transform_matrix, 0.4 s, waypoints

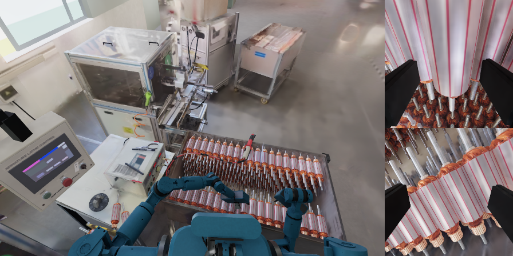R 385 -415 72, 27 1 -96, -65 -74 -19, 72. L 423 -207 2, 9 -57 -82, 20 82 -54, 57. Camera -116 59 1202, 70 5 -71, 5 -100 -2
right matrix: 0.713 -0.647 0.272 0.385 -0.673 -0.739 0.005 -0.415 0.198 -0.187 -0.962 0.072; gripper: 0.072
left matrix: -0.976 0.197 0.089 0.423 0.113 0.817 -0.566 -0.207 -0.184 -0.542 -0.820 0.002; gripper: 0.057

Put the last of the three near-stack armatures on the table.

right matrix: 0.713 -0.646 0.273 0.385 -0.673 -0.740 0.005 -0.415 0.198 -0.187 -0.962 0.072
left matrix: -0.977 0.195 0.087 0.421 0.113 0.820 -0.561 -0.212 -0.181 -0.538 -0.823 -0.006; gripper: 0.056
